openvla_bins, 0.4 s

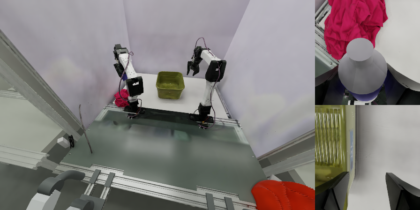R 339 -320 1007, -11 29 95, 99 15 7, 54. L -289 -248 853, -32 22 92, 84 -38 39, 51. Camera 687, 1 -73 -69

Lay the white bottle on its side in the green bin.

128 128 128 128 128 128 148 191 99 156 107 184 170 31
